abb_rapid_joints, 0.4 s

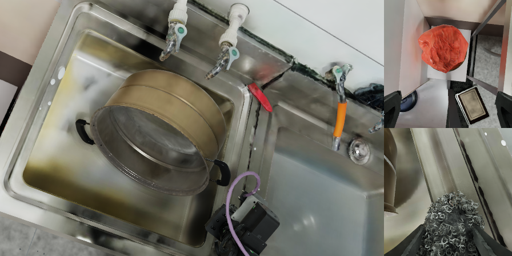R joints -18 61 15 -7 4 1, 234 -400 200, 55 -26 -79, -37 -93 4, 40. L joints 13 75 91 -80 6 10, 273 355 461, 46 0 -89, 2 -100 1, 90. Camera -71 186 1207, 41 -38 -83, 16 -87 47
T_ROB_R: MoveAbsJ [-18.5,60.5,15.1,-7.4,3.9,1.3], vmax, fine, tool0;
T_ROB_R: g_MoveTo 40.0;
T_ROB_L: MoveAbsJ [12.9,74.7,91.1,-79.8,5.9,10.4], vmax, fine, tool0;
T_ROB_L: g_MoveTo 89.6;

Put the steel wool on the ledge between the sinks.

T_ROB_R: MoveAbsJ [-29.4,76.2,28.2,-2.9,-7.8,-9.5], vmax, fine, tool0;
T_ROB_R: g_MoveTo 35.6;
